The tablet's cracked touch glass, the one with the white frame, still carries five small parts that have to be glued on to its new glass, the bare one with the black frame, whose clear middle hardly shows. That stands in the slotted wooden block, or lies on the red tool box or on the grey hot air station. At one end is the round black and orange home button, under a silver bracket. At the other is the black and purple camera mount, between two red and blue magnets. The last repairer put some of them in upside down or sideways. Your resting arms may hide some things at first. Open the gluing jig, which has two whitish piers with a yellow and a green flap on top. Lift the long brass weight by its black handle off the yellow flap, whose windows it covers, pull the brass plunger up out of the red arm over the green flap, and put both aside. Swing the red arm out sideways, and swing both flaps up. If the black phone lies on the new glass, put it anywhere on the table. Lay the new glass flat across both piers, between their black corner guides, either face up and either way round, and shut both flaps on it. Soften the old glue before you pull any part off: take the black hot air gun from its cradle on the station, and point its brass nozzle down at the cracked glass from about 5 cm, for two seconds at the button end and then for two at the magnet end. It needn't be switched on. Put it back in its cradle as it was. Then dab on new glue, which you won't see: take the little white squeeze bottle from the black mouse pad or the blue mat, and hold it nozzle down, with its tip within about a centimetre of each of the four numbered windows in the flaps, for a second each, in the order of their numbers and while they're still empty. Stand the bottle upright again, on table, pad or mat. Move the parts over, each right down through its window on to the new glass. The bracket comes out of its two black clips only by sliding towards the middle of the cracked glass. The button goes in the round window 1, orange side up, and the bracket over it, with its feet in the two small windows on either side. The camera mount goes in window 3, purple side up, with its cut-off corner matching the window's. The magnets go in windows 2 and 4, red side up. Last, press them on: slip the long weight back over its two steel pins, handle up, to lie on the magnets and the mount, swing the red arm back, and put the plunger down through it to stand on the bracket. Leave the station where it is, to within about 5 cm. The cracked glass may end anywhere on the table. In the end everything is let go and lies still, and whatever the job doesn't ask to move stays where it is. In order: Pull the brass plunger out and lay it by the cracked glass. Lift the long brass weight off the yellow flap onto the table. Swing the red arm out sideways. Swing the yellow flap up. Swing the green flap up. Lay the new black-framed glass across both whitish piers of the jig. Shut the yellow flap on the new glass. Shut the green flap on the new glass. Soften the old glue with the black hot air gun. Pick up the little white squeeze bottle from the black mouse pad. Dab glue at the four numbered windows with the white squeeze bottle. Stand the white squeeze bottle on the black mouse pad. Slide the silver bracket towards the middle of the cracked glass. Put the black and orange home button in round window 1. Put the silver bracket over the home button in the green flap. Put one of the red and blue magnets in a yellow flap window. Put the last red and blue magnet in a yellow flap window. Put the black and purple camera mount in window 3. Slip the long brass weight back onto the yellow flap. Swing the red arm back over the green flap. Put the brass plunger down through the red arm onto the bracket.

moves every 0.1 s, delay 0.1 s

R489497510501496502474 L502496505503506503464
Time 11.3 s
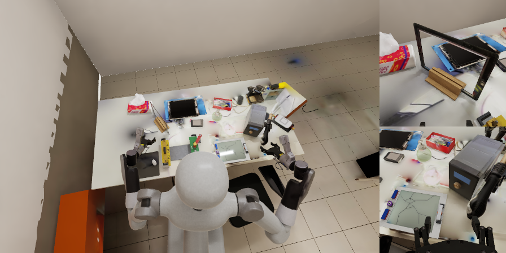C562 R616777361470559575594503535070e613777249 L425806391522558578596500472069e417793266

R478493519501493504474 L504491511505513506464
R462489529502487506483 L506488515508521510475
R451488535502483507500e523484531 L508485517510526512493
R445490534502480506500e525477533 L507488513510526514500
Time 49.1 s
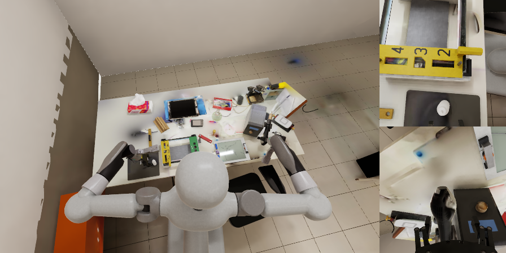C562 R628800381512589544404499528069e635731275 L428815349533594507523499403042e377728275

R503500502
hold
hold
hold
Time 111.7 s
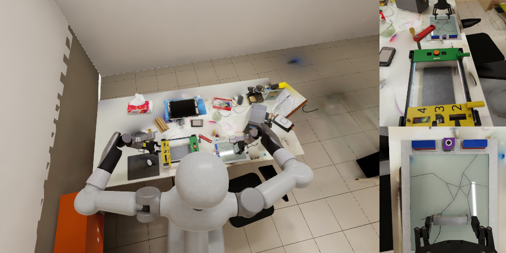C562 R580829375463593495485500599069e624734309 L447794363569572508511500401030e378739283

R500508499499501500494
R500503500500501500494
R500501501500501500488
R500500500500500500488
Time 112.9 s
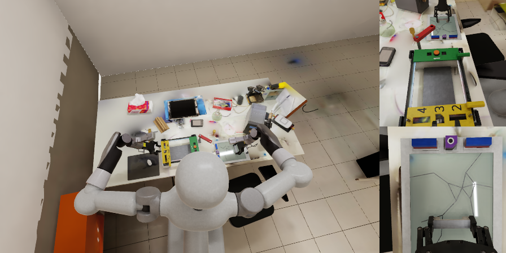C562 R580829374463593494486501599060e624734309 L447794363569572508511500401030e378739283

R467459500504500503500
R455459499505499503500
R448459498505497503500
R448460497504497502500
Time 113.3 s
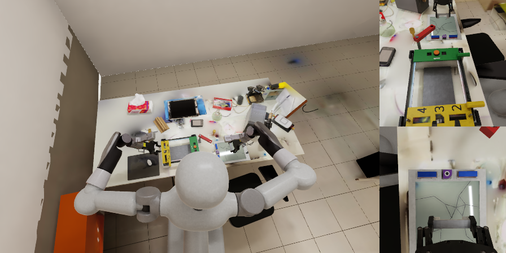C562 R566814373460592498485496599060e625731307 L447794363569572508511500401030e378739283

R445463497504496501500
R443465497504496501500
R440473498504495500500
R438479498504494500500
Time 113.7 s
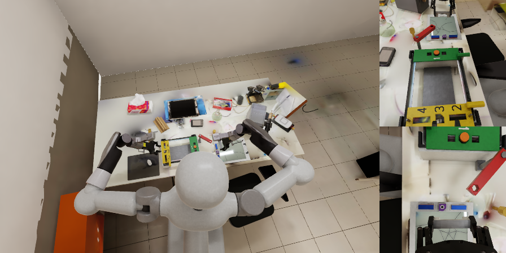C562 R545801372460591500482492598060e621727313 L447794363569572508511500401030e378739283

R436492498501496499500
R436502500498498499500e462510538
R437515502495502498500e454518539
R439525503492505498500
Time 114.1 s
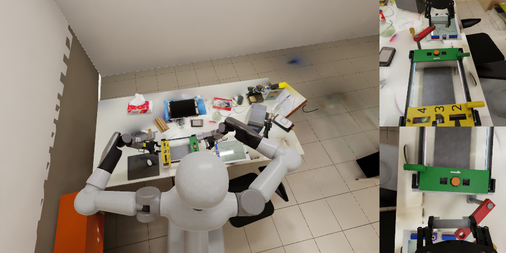C562 R520799373461592499479492597060e609728326 L447794363569572508511500401030e378739283

R455527502493504498500
R471525502496503499500
R487520501
R496516499
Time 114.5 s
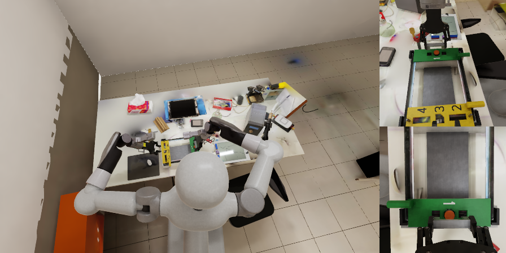C562 R504809374463593494484500599060e595734336 L447794363569572508511500401030e378739283

R500509500
R500504500
hold
hold
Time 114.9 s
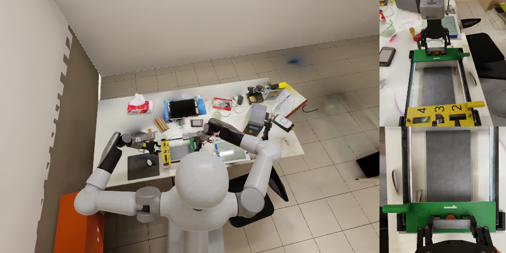C562 R504812374463593494484500599060e594736336 L447794363569572508511500401030e378739283

hold
R500502500
R500504499
R500505499
R500505499
R500505500
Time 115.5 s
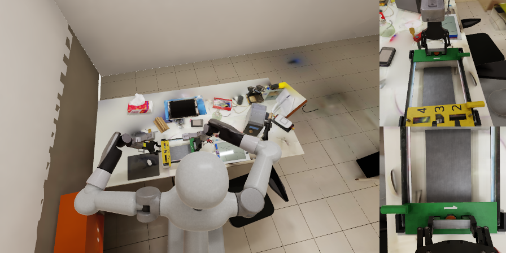C562 R504813374463593494485500599060e594737336 L447794363569572508511500401030e378739283

R500506500
R501504500
hold
hold
